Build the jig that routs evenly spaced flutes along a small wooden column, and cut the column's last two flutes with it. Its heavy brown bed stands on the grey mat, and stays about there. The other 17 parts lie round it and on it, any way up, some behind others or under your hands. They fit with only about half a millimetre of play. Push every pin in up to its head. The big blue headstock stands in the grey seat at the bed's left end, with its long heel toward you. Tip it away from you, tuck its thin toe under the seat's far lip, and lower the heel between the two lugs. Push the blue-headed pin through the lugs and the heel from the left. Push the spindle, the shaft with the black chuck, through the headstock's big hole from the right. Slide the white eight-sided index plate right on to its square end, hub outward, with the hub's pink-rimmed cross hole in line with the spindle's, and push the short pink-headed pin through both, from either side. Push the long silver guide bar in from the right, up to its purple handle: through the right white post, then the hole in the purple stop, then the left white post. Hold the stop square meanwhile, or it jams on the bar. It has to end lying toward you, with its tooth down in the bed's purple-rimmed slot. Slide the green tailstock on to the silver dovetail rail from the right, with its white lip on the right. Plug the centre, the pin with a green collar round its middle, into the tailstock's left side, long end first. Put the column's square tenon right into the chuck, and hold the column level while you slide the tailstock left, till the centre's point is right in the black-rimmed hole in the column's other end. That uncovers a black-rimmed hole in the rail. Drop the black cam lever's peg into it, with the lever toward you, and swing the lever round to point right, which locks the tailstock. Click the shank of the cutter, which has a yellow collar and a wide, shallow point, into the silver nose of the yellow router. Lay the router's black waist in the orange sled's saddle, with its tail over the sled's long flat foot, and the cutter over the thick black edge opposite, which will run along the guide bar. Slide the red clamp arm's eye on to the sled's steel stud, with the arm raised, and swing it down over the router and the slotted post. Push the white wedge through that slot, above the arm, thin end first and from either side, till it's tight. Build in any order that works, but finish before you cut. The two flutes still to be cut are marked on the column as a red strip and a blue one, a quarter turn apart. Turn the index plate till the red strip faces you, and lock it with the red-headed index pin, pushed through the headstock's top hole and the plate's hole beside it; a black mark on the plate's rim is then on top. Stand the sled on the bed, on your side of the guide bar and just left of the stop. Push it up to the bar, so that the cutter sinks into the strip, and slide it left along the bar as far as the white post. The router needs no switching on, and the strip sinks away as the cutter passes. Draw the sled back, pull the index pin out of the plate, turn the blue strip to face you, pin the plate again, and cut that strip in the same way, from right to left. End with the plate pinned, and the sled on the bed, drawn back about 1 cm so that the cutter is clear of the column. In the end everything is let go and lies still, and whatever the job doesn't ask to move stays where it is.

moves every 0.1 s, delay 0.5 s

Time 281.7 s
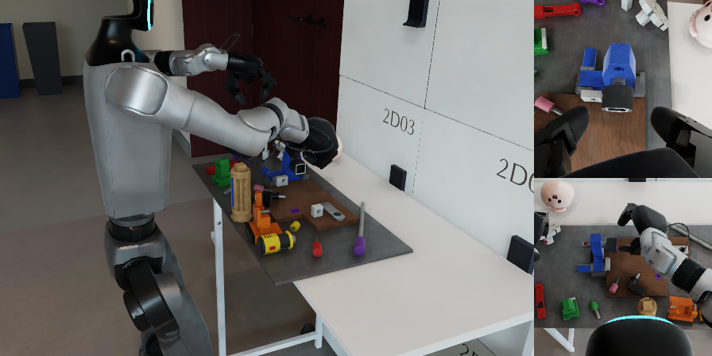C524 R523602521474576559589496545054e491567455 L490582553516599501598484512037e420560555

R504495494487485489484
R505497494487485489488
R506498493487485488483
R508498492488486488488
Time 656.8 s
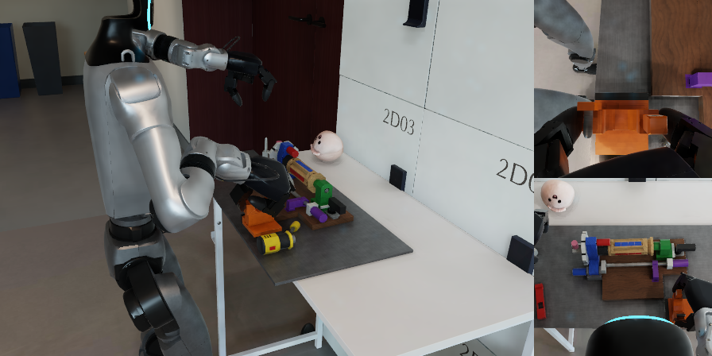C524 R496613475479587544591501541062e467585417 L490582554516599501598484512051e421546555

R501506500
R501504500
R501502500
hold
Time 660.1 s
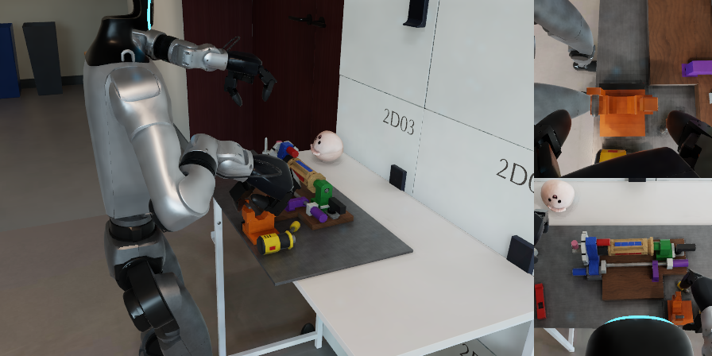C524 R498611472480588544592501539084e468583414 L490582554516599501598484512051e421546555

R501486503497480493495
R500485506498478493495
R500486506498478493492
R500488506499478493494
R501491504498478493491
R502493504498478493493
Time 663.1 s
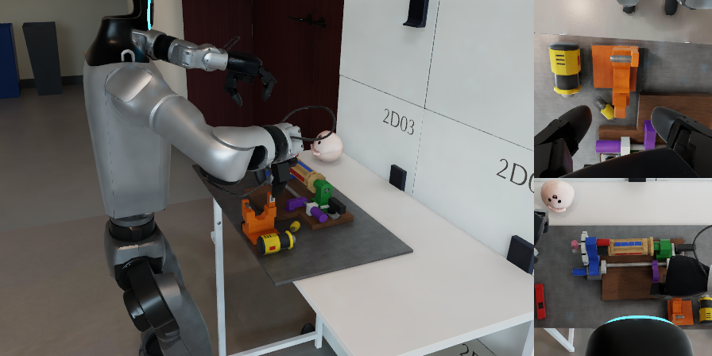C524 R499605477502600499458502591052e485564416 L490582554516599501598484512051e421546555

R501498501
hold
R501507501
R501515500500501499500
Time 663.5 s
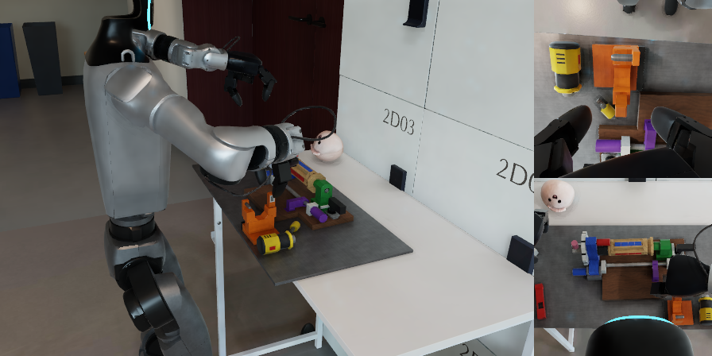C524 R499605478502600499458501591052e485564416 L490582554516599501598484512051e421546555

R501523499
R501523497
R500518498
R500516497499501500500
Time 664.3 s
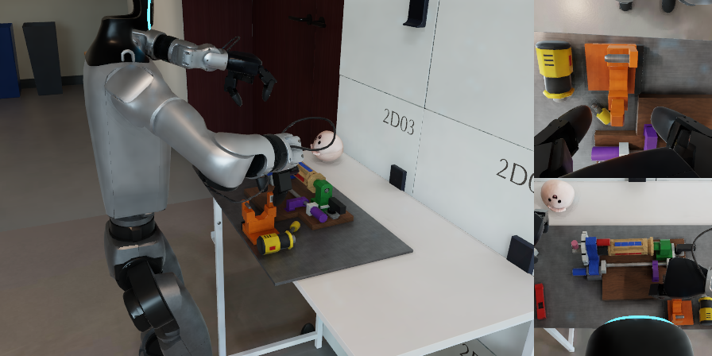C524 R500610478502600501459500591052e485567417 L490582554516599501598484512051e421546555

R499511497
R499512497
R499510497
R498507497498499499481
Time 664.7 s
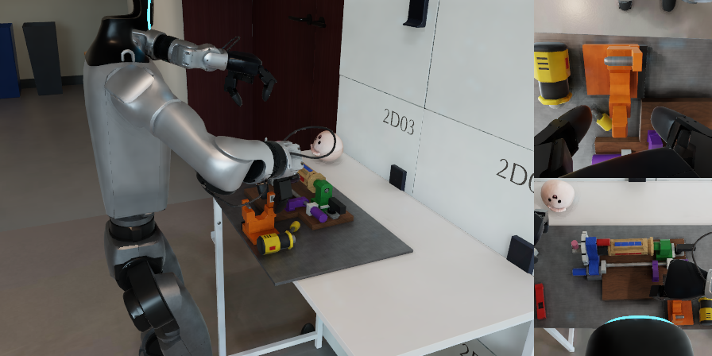C524 R500614478502600502460499592052e484568418 L490582554516599501598484512051e421546555

R498505498498499500481
R498504498499499500485
R498503498499499500494
R498503498
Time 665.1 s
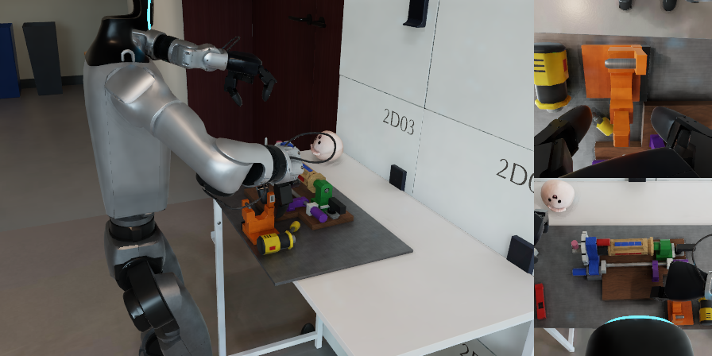C524 R501617478502600502460499592052e484569418 L490582554516599501598484512051e421546555

R498502498
R498502499
R499501500499500500467
R500500500500500500467
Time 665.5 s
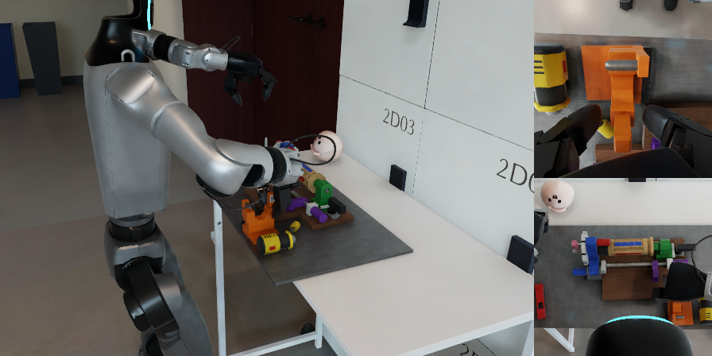C524 R501618478502600501460499592035e484570418 L490582554516599501598484512051e421546555

R500500500500500500477
R500500500500500500485
R500500500500500500485
R500500500500500500484
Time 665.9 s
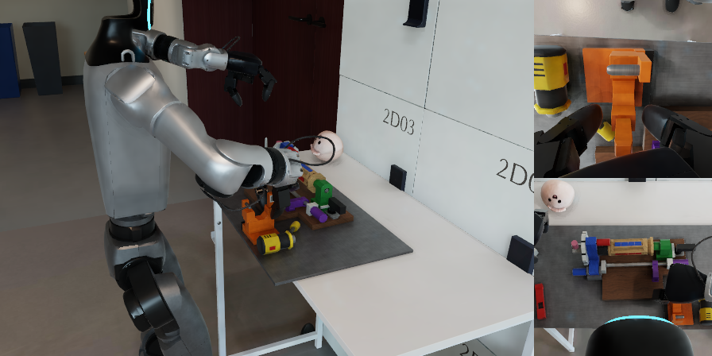C524 R500618477502600500460500591030e484570418 L490582554516599501598484512051e421546555

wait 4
R500489500
R500479501
R500477506501506501490
R501480512503512500490
R502488515503518500490
R504491516502522500490
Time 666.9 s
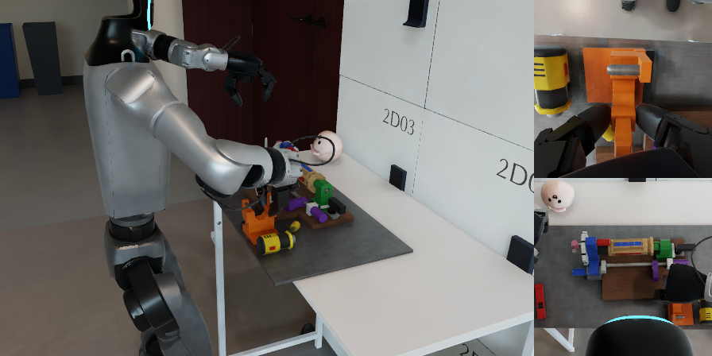C524 R500618477502600500460501591018e484570418 L490582554516599501598484512051e421546555

R505493517502523500490
R505493517502523500490
R505494516502523499490
R505494515502524499490
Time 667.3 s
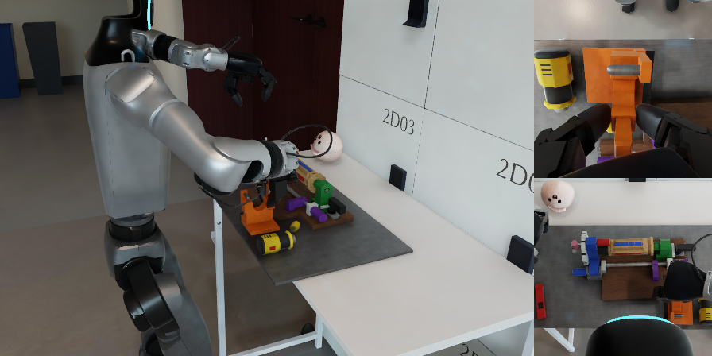C524 R500613478502600498467502594018e483569417 L490582554516599501598484512051e421546555

R506495514501524498490
R506495514501524498490
R506496514500523498490
R504497513500523498490
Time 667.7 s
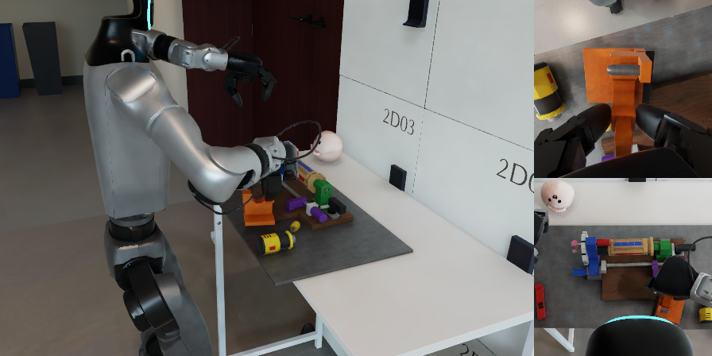C524 R500612484500600499495501600018e481574418 L490582554516599501598484512051e421546555

R504497512500523498490
R504496513500522498490e501511526
R505496513500522498490e502508528
R505498512499523498490
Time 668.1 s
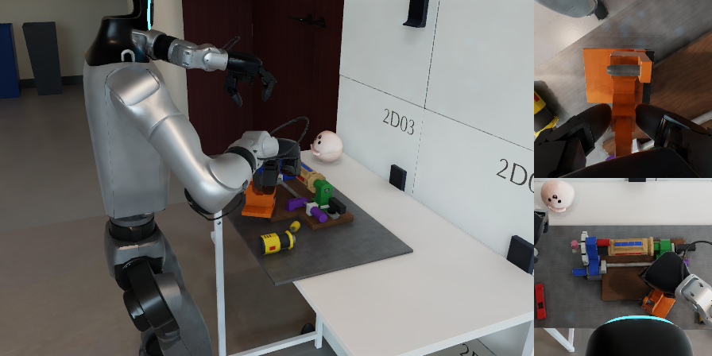C524 R501611489499600500520500598018e480579422 L490582554516599501598484512051e421546555

R503499507500516498490
R504498506500514497490
R503498506500513497490
R502497510500513497490
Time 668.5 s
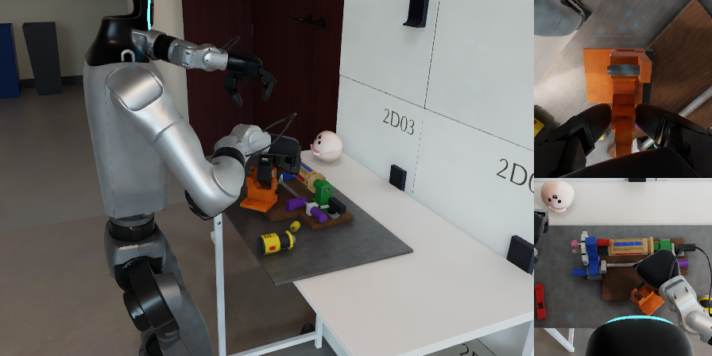C524 R502611494499600500547501588018e479585431 L490582554516599501598484512051e421546555

R503497509500513497490
R503496509500513497490
R503497509500514497490
R502497507500510497490
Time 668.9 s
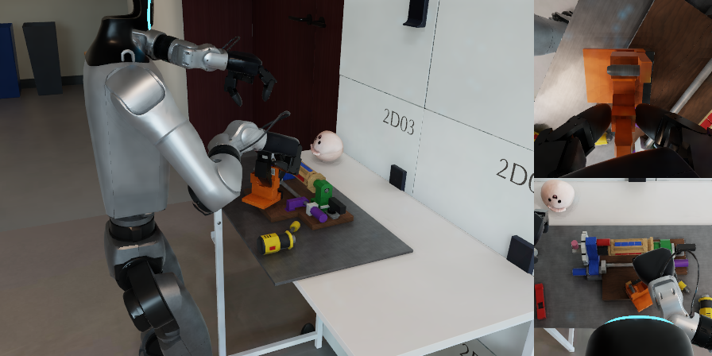C524 R503611497498600499563502577018e479587439 L490582554516599501598484512051e421546555

R502497504500505497490
R501496502500501497490
R500496503
R500496503501499497490
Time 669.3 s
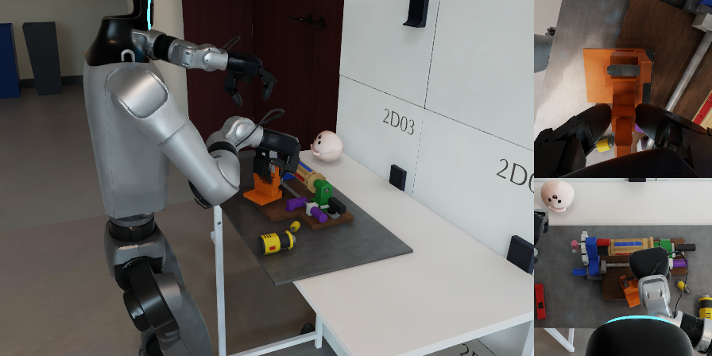C524 R504611499498600499575502566018e478588446 L490582554516599501598484512051e421546555

R500496504501499497490
R500496503
R500497502
hold
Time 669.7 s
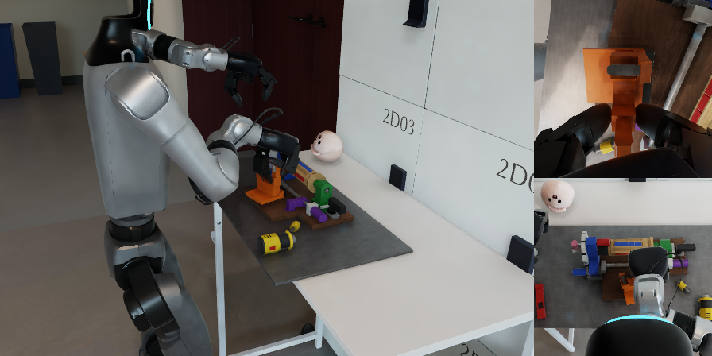C524 R504611499498600498579502562018e477588449 L490582554516599501598484512051e421546555

hold
hold
R500503500
R500506500
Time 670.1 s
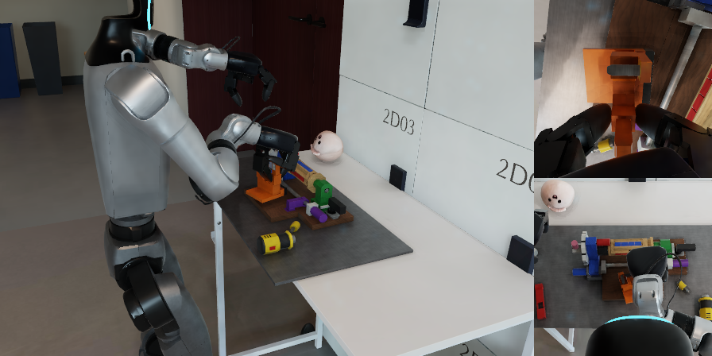C524 R505610500501600499578500562018e477587449 L490582554516599501598484512051e421546555

R500509500
R499512500
R499510499499499502490
R499509499
R499509499
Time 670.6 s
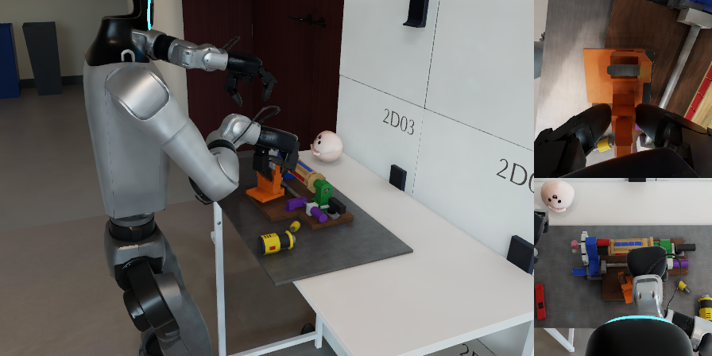C524 R505610500502600499578499562018e477588449 L490582554516599501598484512051e421546555

R500507499
R500505499
R500503499
R499503499
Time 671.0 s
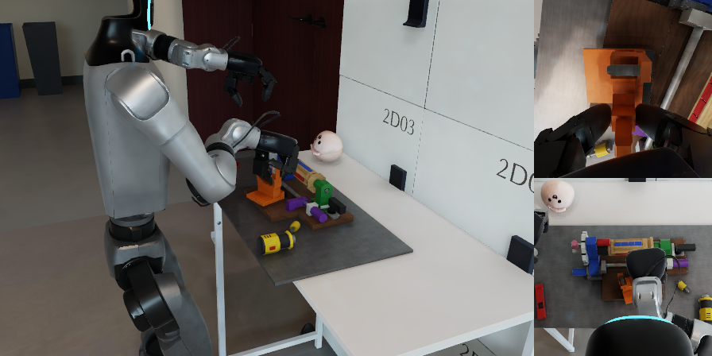C524 R505613501502600500578499563018e476588449 L490582554516599501598484512051e421546555

R499503499
R499503499
R500502499
hold
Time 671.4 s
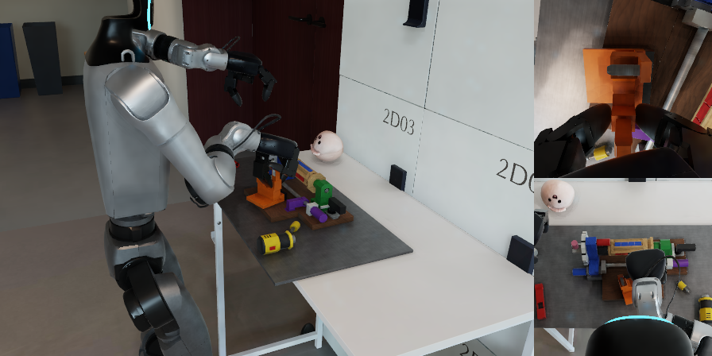C524 R505614501502600499577499564018e475589449 L490582554516599501598484512051e421546555

hold
hold
R498499499500508500490
R496497499500516499490
R495497499500522498490
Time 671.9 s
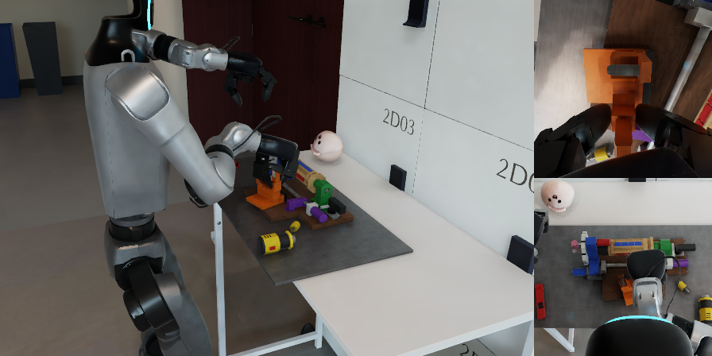C524 R504615500501600499577500563018e475589449 L490582554516599501598484512051e421546555

R497498499500523497490
R499499498500516497490e497496516 Le500500500
R500500498499514497490
R499501499499515497490
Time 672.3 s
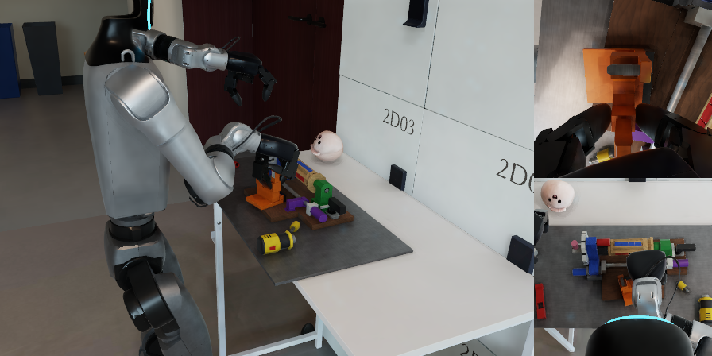C524 R504615500499600499581501559018e475589450 L490582554516599501598484512051e421546555

R498501501500511498490
R501500499499506497490
hold
hold
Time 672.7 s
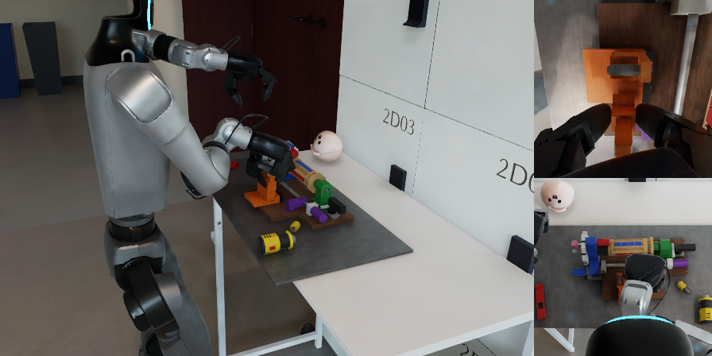C524 R502615500499600500592501539018e473588458 L490582554516599501598484512051e421546555

hold
hold
hold
hold
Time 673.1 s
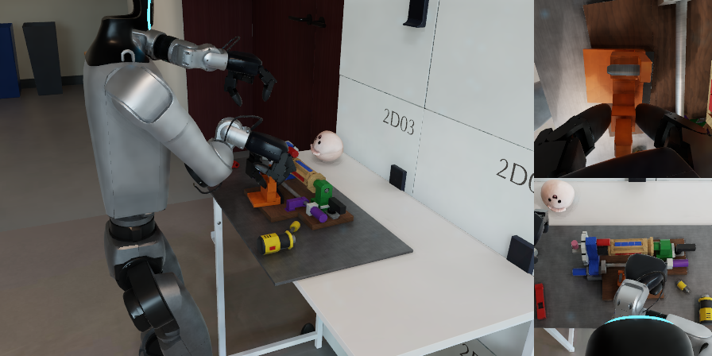C524 R502615500500600500596500527018e474586461 L490582554516599501598484512051e421546555

hold
R500500500500500500530
R500500500500500500530
R500500500500500500525
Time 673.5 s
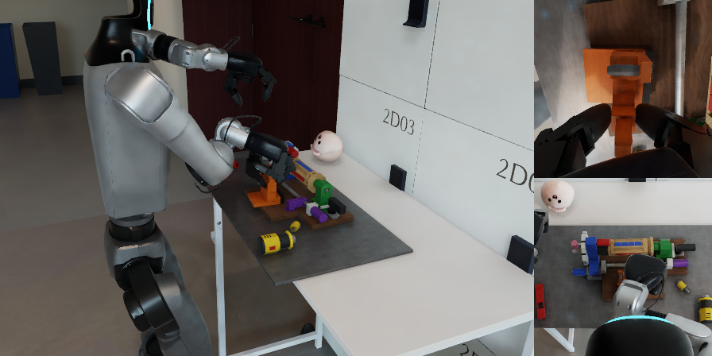C524 R502615500501600499596499528018e474586462 L490582554516599501598484512051e421546555

R500500500500500500517
R500500500500500500512
R500500500500500500509
R500500500500500500507
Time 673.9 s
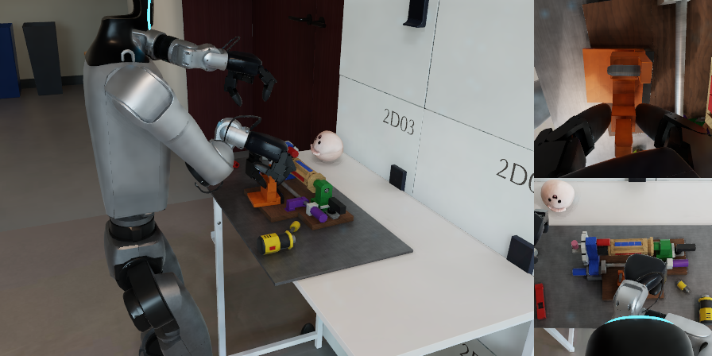C524 R502615500501600499596499528023e474586462 L490582554516599501598484512051e421546555

R500500500500500500506
R500500500500500500505
R500500500500500500505
R497503500495496504505
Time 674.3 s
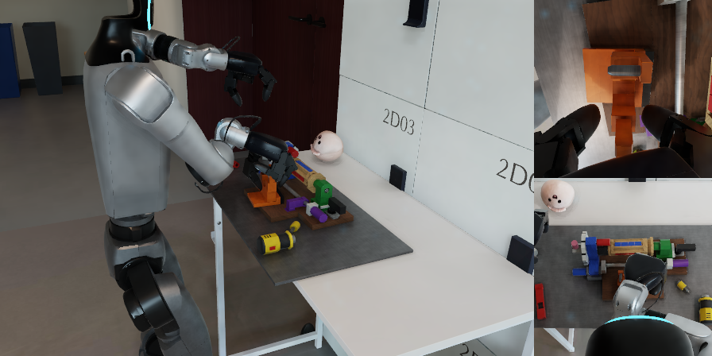C524 R502615500501600499596499528038e474585462 L490582554516599501598484512051e421546555

R495506499489491509505
R492509498485488513505
R490511498484488515505e502499499
R495507496485488512506e504499497
R501502493486488509506
R515491485488487500507
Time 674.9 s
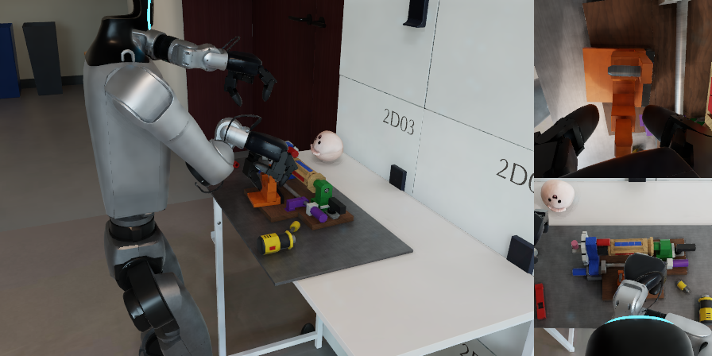C524 R502615500500600496595501530039e474585462 L490582554516599501598484512051e421546555

R525482481489485493507
R529478479491485489508
R527478482492485490507
R519484487494489493507e517485482
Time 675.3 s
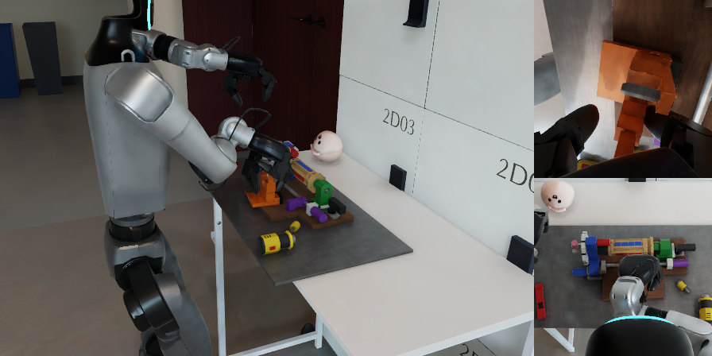C524 R500618499489597477589520541039e476584461 L490582554516599501598484512051e421546555

R519485486494488493508e516484480
R522485483494486492507
R524486479493483491508
R521487483494481492508
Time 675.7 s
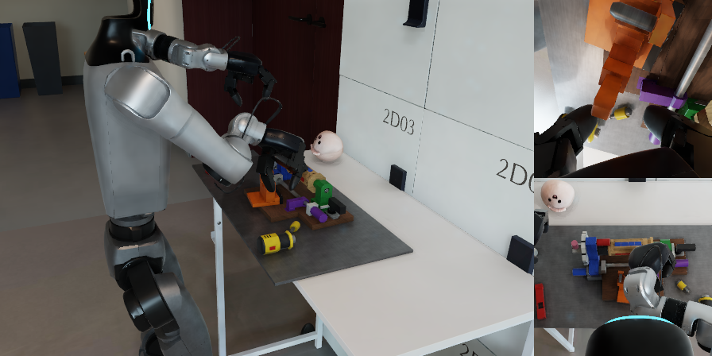C524 R510612492503593462583518552041e483581453 L490582554516599501598484512051e421546555

R518490484494480494509
R516494484494480495508
R511498484495479497509
R508499485496479498508
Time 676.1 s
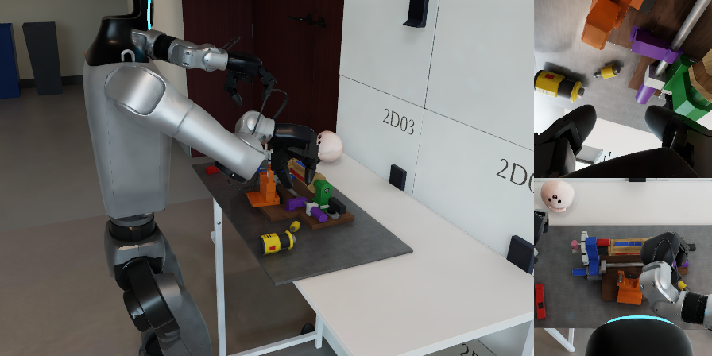C524 R518607485521587456576514563044e488576445 L490582554516599501598484512051e421546555

R504499485497478499509
R500499486498478500508
R495499485499478503509
R491498485500478505508
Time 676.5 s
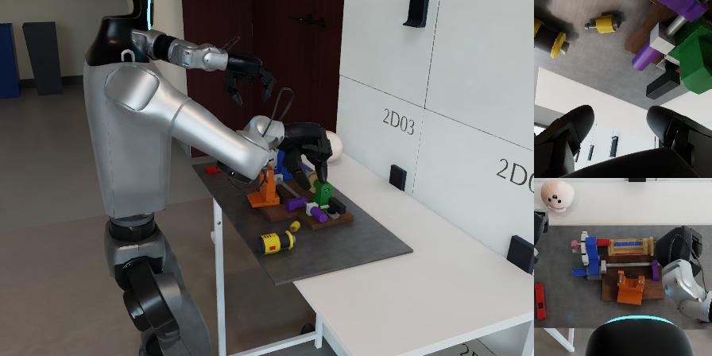C524 R525604479540580456560514579047e490571433 L490582554516599501598484512051e421546555

R486499486501479507509
R483499487502479507508
R480502487503480509508
R477504485504481510508
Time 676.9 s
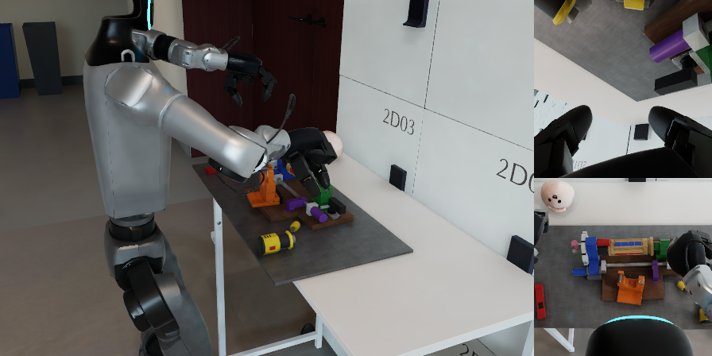C524 R526604473553577464537517591051e488565422 L490582554516599501598484512051e421546555

R473510485505482513507
R470513484505483514506
R469516485506485514506
R473516485505489513505
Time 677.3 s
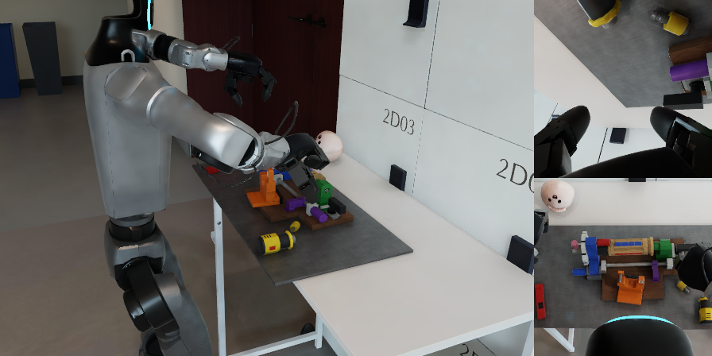C524 R520605467556580479507520598055e483557412 L490582554516599501598484512051e421546555

R477514487505492511505
R488507491503496507505
R491506491502497505505
R492506492502498505505
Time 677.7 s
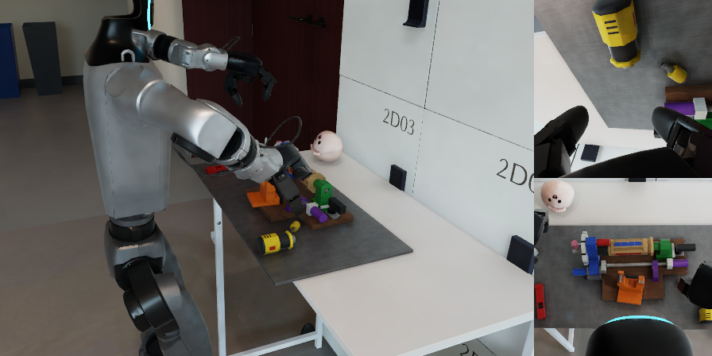C524 R510608462548588494484515597056e478552407 L490582554516599501598484512051e421546555

R492507490501498505505
R494505491501498504505
R495504492501499503505
R496504492501500503505
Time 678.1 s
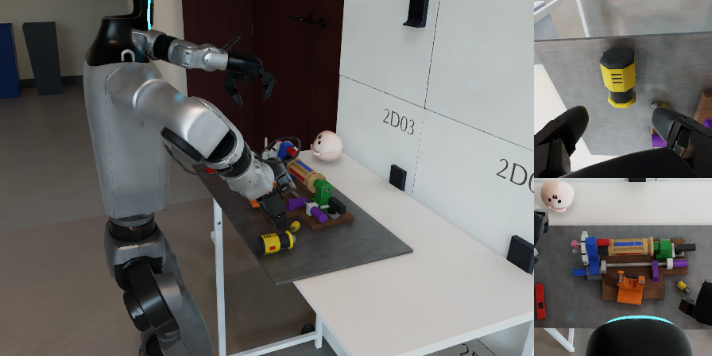C524 R502613460537593504471507595056e476551405 L490582554516599501598484512051e421546555

R496504492500500503505
R496503492500500503505
R497503493500500503505
R499502494500501502505
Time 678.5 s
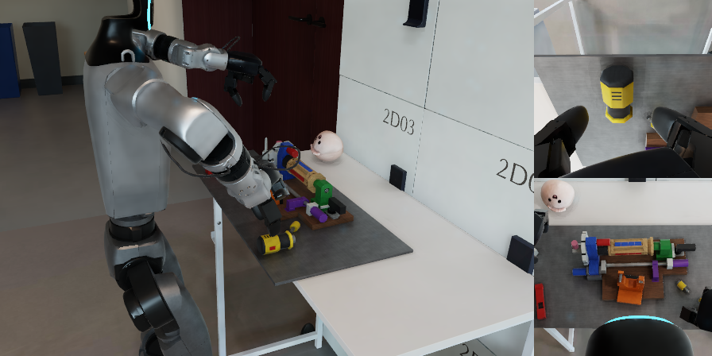C524 R498615458531595508465503594056e476551405 L490582554516599501598484512051e421546555

R502501495500502501505
R502500496500503501505
R503500496500503501505
R502499497500503501505
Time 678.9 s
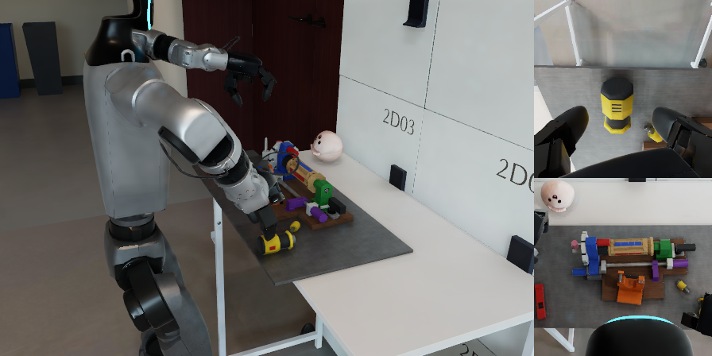C524 R495617457528595510462501592056e476551405 L490582554516599501598484512051e421546555

R502499497500503501505
R502499498500502500505
R502499499500502500505
R502499500500501500505
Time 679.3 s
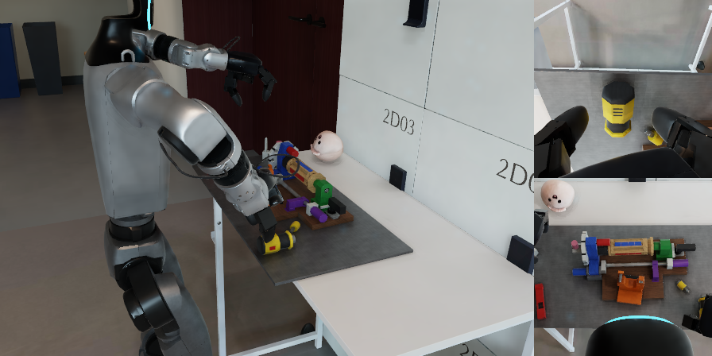C524 R495617456528596510461501592056e476551405 L490582554516599501598484512051e421546555

R502499500500501500505
R501499500500500500505
R501499500500500500505
R500500500500500500505
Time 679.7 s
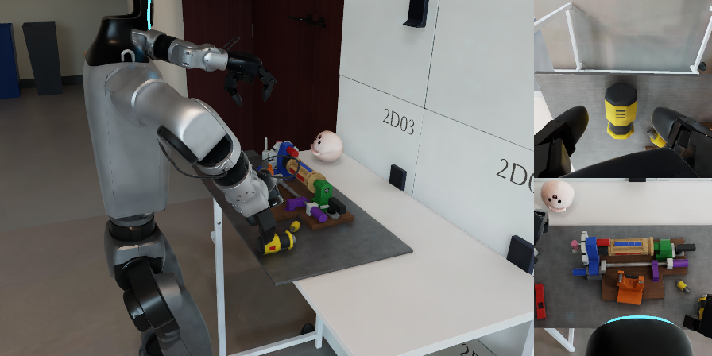C524 R495617456527596510463501593056e475551405 L490582554516599501598484512051e421546555

R502507501500500499505
R504512501500500499505
R504513500500500499505
R502513498499500500505
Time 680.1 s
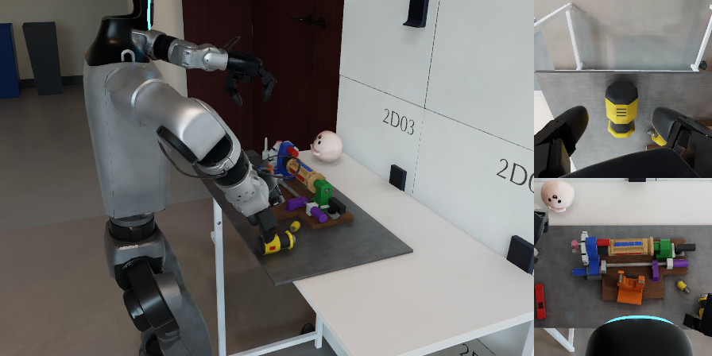C524 R495617456527596509463501593056e475551405 L490582554516599501598484512051e421546555

R501512499499500500505
R501511500499499500505
R500508499500499500505
R500508499500499500505
